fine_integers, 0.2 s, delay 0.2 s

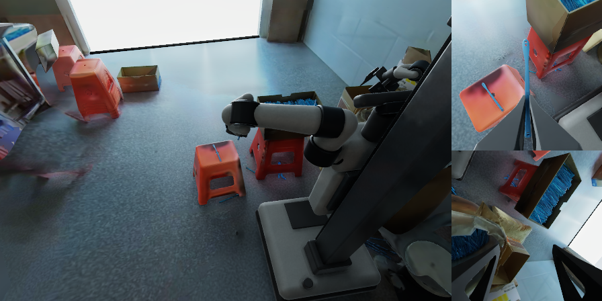R 316 -203 780, 44 25 -86, 67 55 50, 74. L 391 318 535, 56 -30 -77, -46 -89 0, 6. Camera -487 498 1375, 67 -8 -74, -12 -99 0
31565,-20344,78046,12146,24926,6177,7361,39077,31797,53534,27324,-6663,9759,552

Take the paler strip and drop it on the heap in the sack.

32755,-18223,77484,14154,25697,7368,6595,37696,27862,57994,25507,-9133,9819,0
